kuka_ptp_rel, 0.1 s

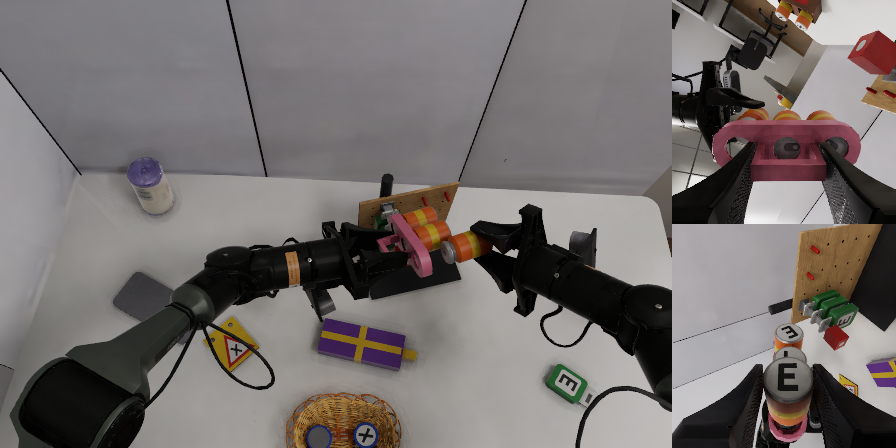R joints -3 87 -57 77 42 3, 404 -173 278, 61 65 -44, -45 -17 -88, 38. L joints -25 114 -72 71 -52 100, 397 -50 255, 28 -95 -15, 81 31 -49, 48. Camera 76 8 942, 46 3 -89, 5 -100 -1

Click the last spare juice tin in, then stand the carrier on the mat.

R: PTP_REL {A1 1.26, A2 -0.29, A3 0.34, A4 0.28, A5 -1.17, A6 0.39}
R: GRIP(0.0)
L: GRIP(3.5)
